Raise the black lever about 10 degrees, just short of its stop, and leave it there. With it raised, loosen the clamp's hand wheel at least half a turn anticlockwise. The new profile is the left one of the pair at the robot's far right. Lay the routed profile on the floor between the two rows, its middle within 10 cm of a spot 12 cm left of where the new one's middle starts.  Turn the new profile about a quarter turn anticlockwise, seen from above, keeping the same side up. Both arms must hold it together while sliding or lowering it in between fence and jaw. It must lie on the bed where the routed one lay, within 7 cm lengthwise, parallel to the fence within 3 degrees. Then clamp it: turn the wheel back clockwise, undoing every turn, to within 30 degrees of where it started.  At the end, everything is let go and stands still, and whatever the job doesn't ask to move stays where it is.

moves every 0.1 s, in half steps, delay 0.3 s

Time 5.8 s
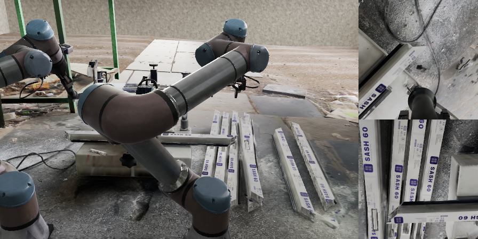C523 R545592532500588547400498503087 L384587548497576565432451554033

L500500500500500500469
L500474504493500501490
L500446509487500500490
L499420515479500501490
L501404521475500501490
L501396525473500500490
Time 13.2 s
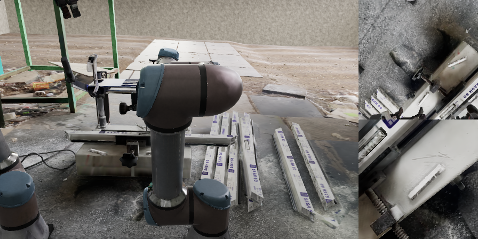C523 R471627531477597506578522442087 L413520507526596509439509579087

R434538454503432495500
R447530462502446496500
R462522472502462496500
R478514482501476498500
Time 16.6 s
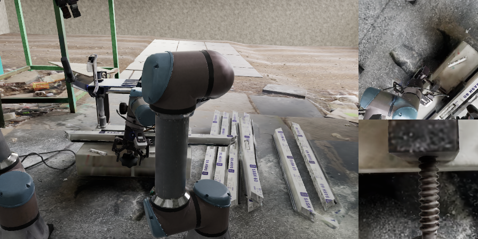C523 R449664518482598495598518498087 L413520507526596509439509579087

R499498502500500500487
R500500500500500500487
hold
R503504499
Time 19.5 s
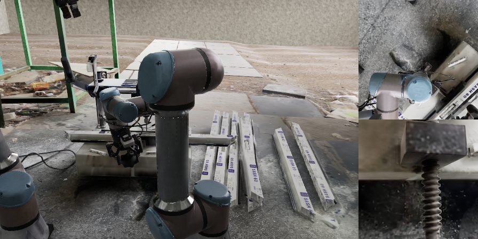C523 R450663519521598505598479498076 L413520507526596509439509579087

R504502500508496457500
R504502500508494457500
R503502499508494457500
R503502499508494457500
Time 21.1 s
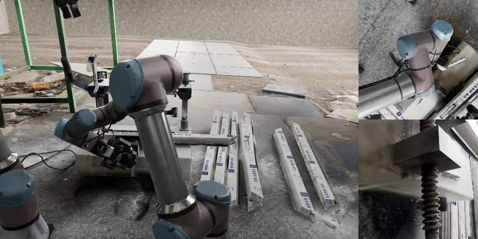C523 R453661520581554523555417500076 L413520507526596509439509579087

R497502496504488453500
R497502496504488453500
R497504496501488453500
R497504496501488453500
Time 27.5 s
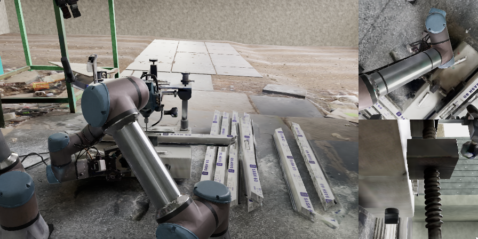C523 R454660520593506536506400501087 L413520507526596509439509579087

R496510498497516568500
R495510497495516569500
R495508497493516568500
R492508498493514568500
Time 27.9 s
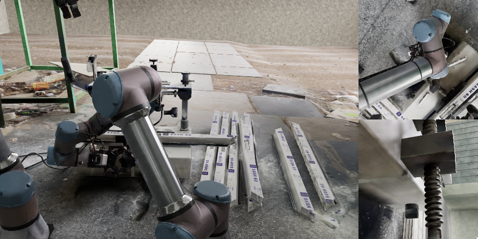C523 R454661520591528530529404501087 L413520507526596509439509579087

R492508498491514567500
R492510498491514567500
R492510498490512569500
R490508497488512568500
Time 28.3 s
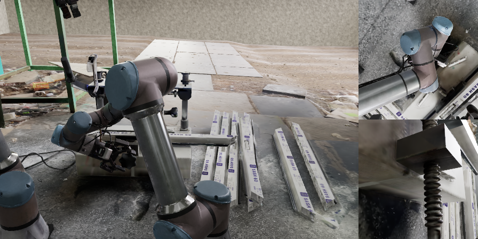C523 R453662520581554523555417500087 L413520507526596509439509579087

R490508497488510568500
R488506496488510568500
R487504498488510570500
R486504497487508567500
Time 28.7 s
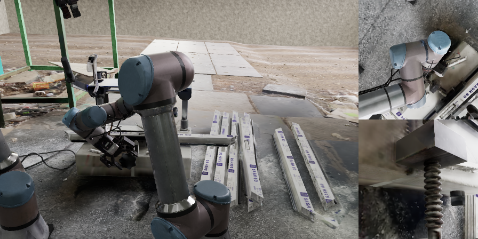C523 R452663520564575516576436499087 L413520507526596509439509579087

R486502497488506565500
R489502499489504553500
R490502497490504551500
R490500497489504553500
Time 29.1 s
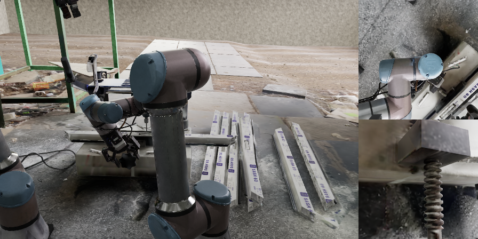C523 R451664519540591509592460499087 L413520507526596509439509579087

R492500498490502542500
R490500497488502546500
R490500497488502550500
R490500497490500542500
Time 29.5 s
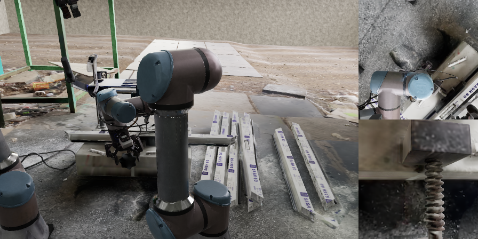C523 R449664519516599504599484498087 L413520507526596509439509579087

R492500498492500538500
R492500498492500534500
R495500497494500526500
R496500498496500518500
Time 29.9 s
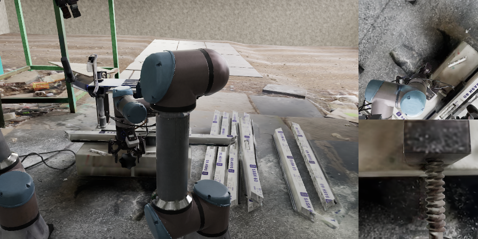C523 R448664519499600500600501498087 L413520507526596509439509579087

R499500497497500510500
hold
R501502498499500502484
R501502498500500500484
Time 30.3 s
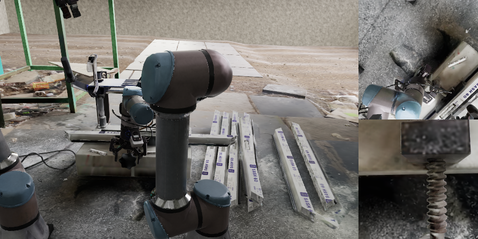C523 R448663519488599497599512498087 L413520507526596509439509579087

R501502498500500500484
hold
hold
hold
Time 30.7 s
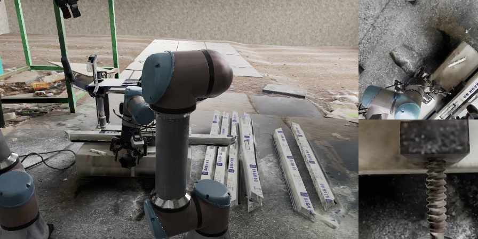C523 R448664519486599497599514498080 L413520507526596509439509579087

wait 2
R500500500499500497500
hold
R500500500502500492500
R502500501502500487500
R502500501504500479500
R504500502505500476500
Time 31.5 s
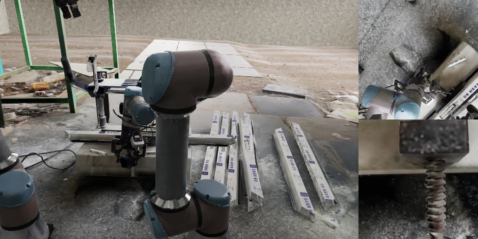C523 R448664519487599497599513498073 L413520507526596509439509579087

R504500502506500470500
R504500502508500466500
R504500502510500462500
R504500502509500460500
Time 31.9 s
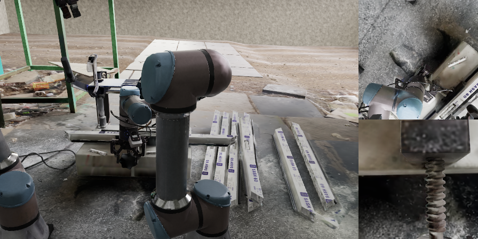C523 R448664519495600499600505498073 L413520507526596509439509579087

R505500503509498460500
R504500502509498460500
R504500502509496460500
R504500502510496458500
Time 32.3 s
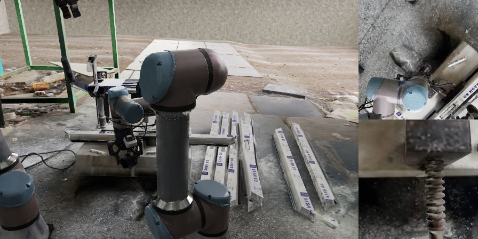C523 R449664519511599502599489498073 L413520507526596509439509579087

R504500504510496458500
R504500504510496458500
R503500504510496458500
R503500504510494458500
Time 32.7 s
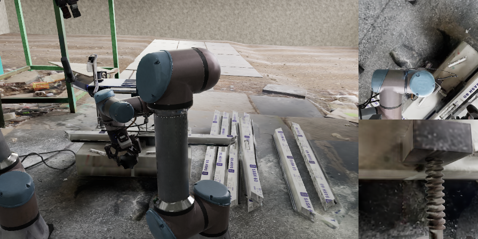C523 R450664519526596506596474498073 L413520507526596509439509579087

R503500504510494458500
R503498504508494457500
R503498504509494455500
R503498504509492455500
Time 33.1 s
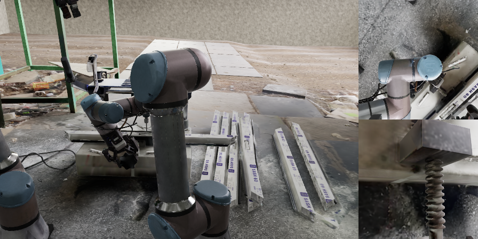C523 R451664519543590510590457499073 L413520507526596509439509579087

R503498504509492455500
R501498503509492455500
R501498503507490454500
R501498503507490454500
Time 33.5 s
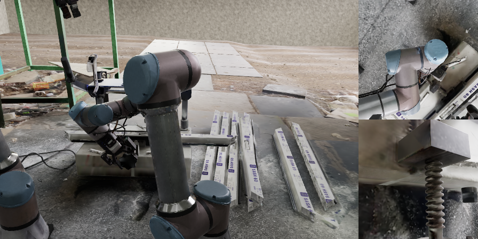C523 R452663519561578515579439499073 L413520507526596509439509579087

R501498503507490454500
R501498503505490453500
R501498503506490452500
R501498503506488452500
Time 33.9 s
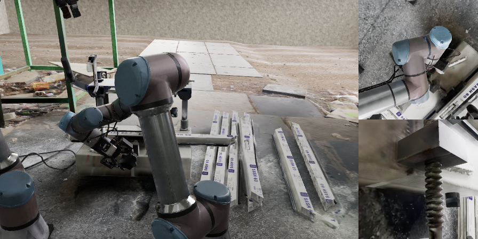C523 R453663520572566519568426499073 L413520507526596509439509579087

R499498502506488452500
R498498504505488453500
R498498504504488453500
R498498504504488453500
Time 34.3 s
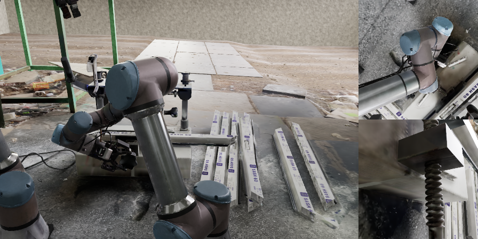C523 R453662520583550524551414500073 L413520507526596509439509579087

R498498504504488453500
R498498504502486452500
R498498504502486452500
R498498504501486453500
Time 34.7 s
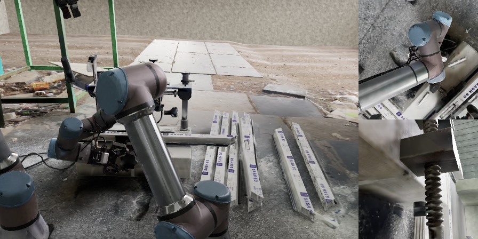C523 R454661520590532529533406500073 L413520507526596509439509579087

R498498504499486453500
R498498504499486453500
R498500504500488460500
R499502502498490468500
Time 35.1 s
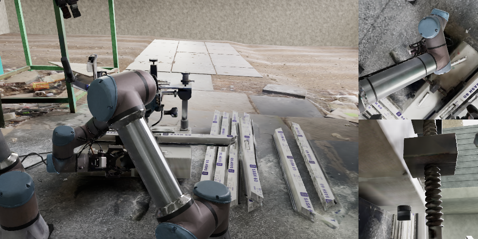C523 R454660520593510535511401501073 L413520507526596509439509579087

R499502502499494479500
R497504501500496487500
R500500500500500500500
hold
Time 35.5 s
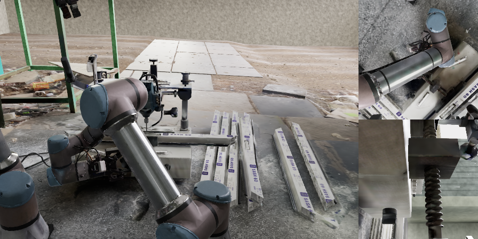C523 R454659520592497539496400501073 L413520507526596509439509579087

R500498500
R502498501
R504498502
R505496503
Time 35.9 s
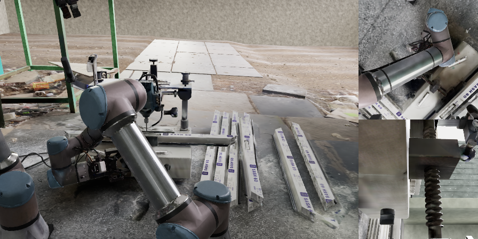C523 R454659521592496539495400501073 L413520507526596509439509579087

R505496503
R505496503500500500515
R505496503500500500515
R500500500500500500515
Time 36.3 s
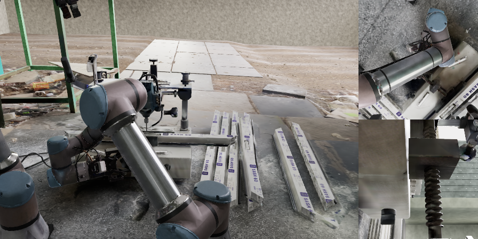C523 R454659521592497539496400501073 L413520507526596509439509579087

R500500500500500500514
hold
hold
hold
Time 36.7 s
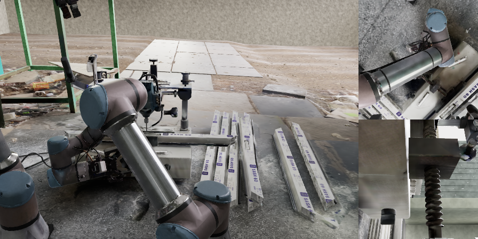C523 R454659520592496539496400501087 L413520507526596509439509579087

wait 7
R500502500
R497506501
R497506501
R497506501
R500506500
R500504500
hold
hold
hold
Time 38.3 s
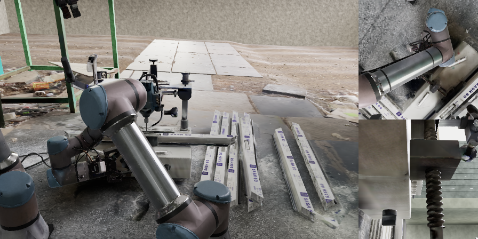C523 R454660521592497539496400501087 L413520507526596509439509579087

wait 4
R500500500498502508500
R500500500499506515500
R499502497500510531500
R499502497500512545500
R499502497500514554500
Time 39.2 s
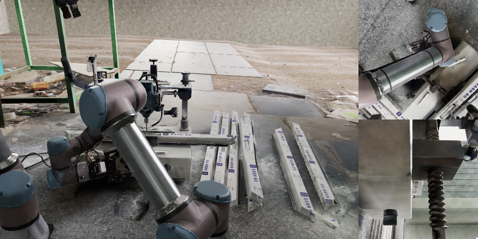C523 R454660521592497539497400501087 L413520507526596509439509579087

R496502498499516560500
R492500498497516564500
R488498496496516565500
R482496496496516567500
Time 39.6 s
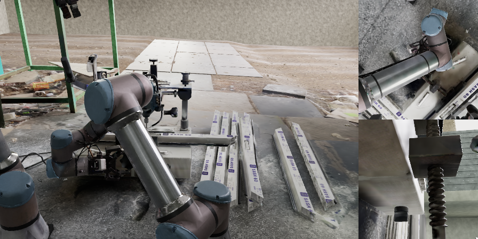C523 R454661520593512535513401501087 L413520507526596509439509579087

R480494495496516567500
R470484494493514568500
R462472492493514568500
R446448487491514567500
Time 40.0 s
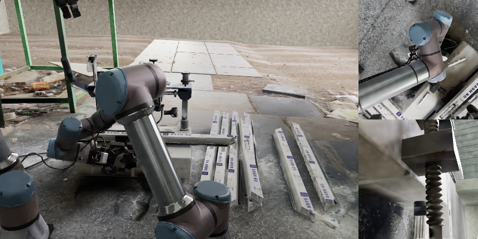C523 R453661520588540527542409501087 L413520507526596509439509579087

R435428483491512567500
R436404484491512567500
R440384486491512567500
R481368479493514559500
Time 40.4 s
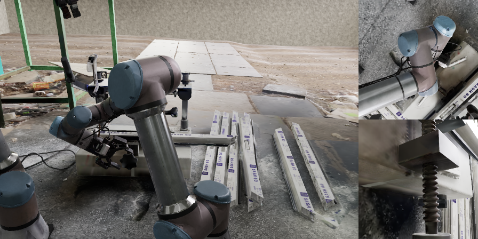C523 R449658518576561520563422500087 L413520507526596509439509579087

R522358473492516552500
R568358467494518539500
R600364461496520530500
R623370454496522521494
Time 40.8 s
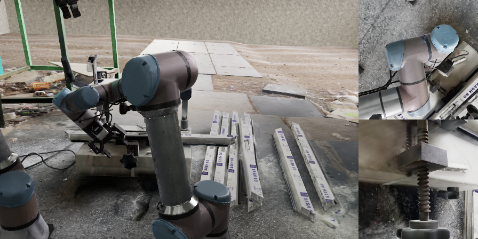C523 R442646516558580514581441499087 L413520507526596509439509579087

R601404463497516514494
R606406463498518513494
R611406462496518512490
R623396459496520512500
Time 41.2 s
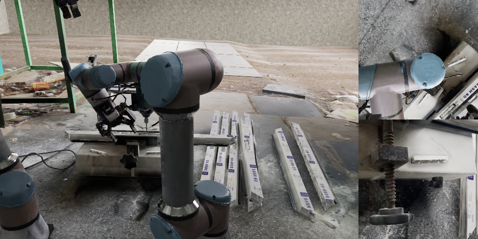C523 R454627512546588507588454492087 L413520507526596509439509579087

R633388457496520512500
R605412465497516510500
R607410464497516510500
R610406463499516511500
